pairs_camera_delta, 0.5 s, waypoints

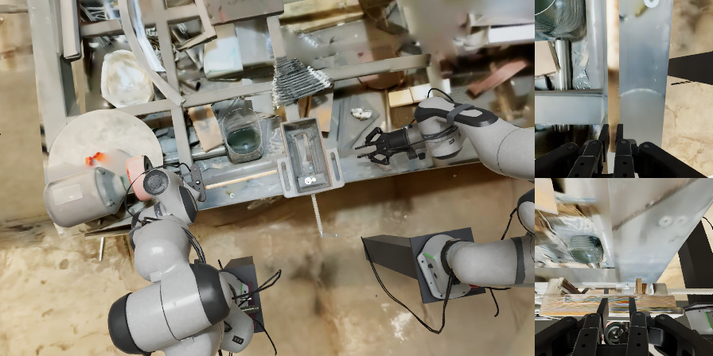R 327 -91 1293, -79 23 56, 20 97 -11, 27. L -294 49 1311, 0 11 99, 22 97 -11, 12. Camera 1361, 0 -11 -99

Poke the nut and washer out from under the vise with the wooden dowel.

R: position x=+0 y=+0 z=+0 rotation rx=-0.1 ry=-0.1 rz=+0.0 grip=-1 | L: position x=+53 y=-14 z=-2 rotation rx=+0.3 ry=-0.4 rz=+0.0 grip=-11
